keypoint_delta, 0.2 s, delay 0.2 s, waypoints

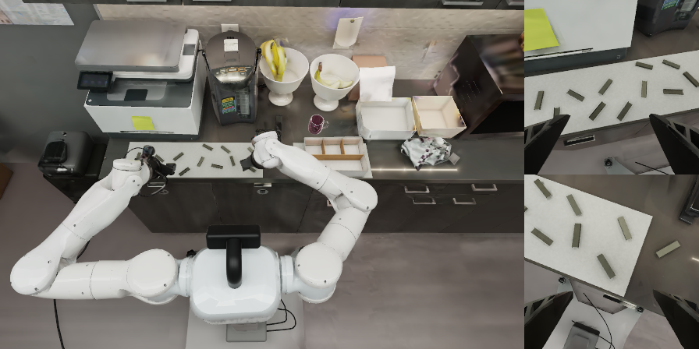R 1 1055 625, -15 92 36, 92 0 38, 83. L -351 997 584, 11 76 64, 98 0 -18, 83. Camera 1167, 2 88 48, 100 -2 0

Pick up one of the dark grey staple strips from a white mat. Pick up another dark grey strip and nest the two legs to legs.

R477491494505501502496500499 L484523494495501500504502498
